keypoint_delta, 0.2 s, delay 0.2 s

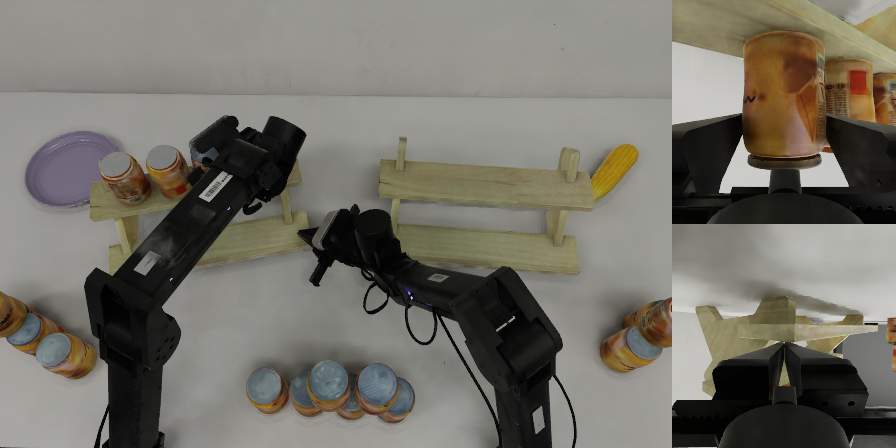R -73 839 421, -82 36 45, -47 2 -88, 0. L -226 700 500, -65 50 57, -66 -1 -75, 64. Camera 892, -1 88 47, 100 1 0

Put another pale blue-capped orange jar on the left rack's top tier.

R501507498504508498503507499 L499501499491499490508501510
